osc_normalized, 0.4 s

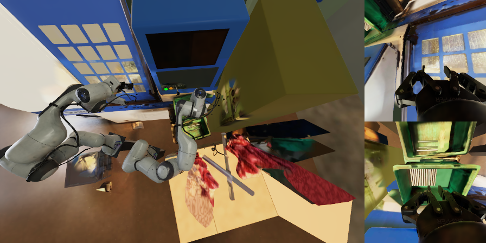R 532 -514 298, 14 7 -99, -48 88 0, 29. L 490 -1 474, 69 2 -72, -9 99 -6, 65. Camera 173 -532 1161, 23 7 -97, 30 -95 0

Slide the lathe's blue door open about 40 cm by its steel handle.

[0.000, 0.000, 0.000, 0.000, 0.000, 0.000, 0.34, 0.135, -0.235, 0.090, -0.006, -0.061, 0.019, -0.45]
